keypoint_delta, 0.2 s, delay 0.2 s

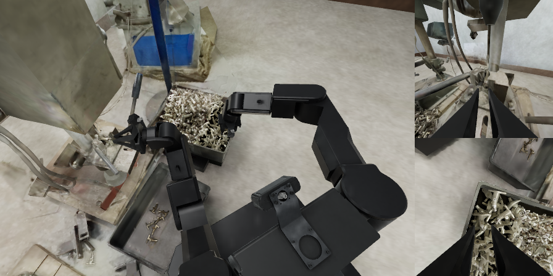R 87 817 577, -15 97 -17, -99 -15 3, 29. L -302 586 390, -100 6 -8, -8 0 100, 17. Camera 1146, 0 83 56, 100 0 0

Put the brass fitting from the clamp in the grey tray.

R497513497504501503495499503 L491500502500498505501498496
